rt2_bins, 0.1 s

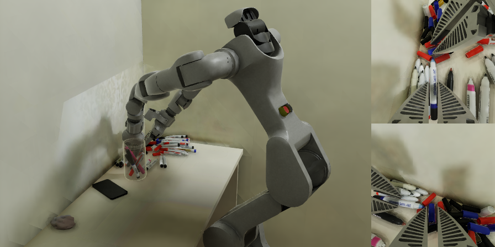R 687 -172 17, 49 41 -77, 65 -76 0, 20. L 648 -76 15, 32 -20 -93, -86 -46 -19, 18. Base. Camera -741 1301 894, 57 -74 -34, -79 -61 0

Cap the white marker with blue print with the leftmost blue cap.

0 128 128 128 128 128 128 214 128 128 128 128 128 128 216 128 128 128
